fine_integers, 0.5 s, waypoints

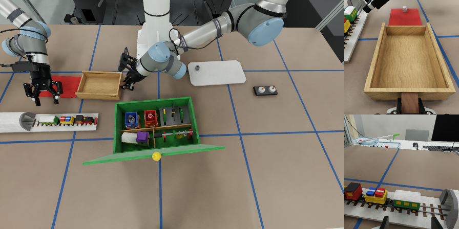R 441 -516 65, 84 7 -54, 11 -99 4, 73. L 321 -185 37, -5 -64 -76, -100 7 0, 27. Camera 804 7 707, -41 7 -91, 6 100 5
44060,-51601,6508,-27387,-1806,-14928,7262,32118,-18456,3656,17388,-18720,6325,2719

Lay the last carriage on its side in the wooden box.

45551,-50536,6530,-27268,126,-15754,7282,32118,-18448,3646,17419,-18715,6323,0
